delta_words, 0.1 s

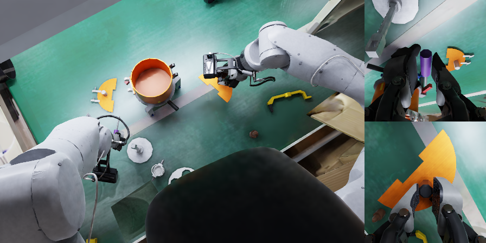R 128 885 314, -45 89 -7, 0 8 100, 17. L -216 888 118, 3 99 14, -99 1 14, 13. Camera 1037, 0 98 19, 100 0 0

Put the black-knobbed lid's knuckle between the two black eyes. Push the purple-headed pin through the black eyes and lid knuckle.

R left 39 up 42 away 8 tipaway 1 cw 3 tipleft 4 close 14 L right 38 up 43 away 21 tipaway 1 ccw 6 tipright 1 close 13
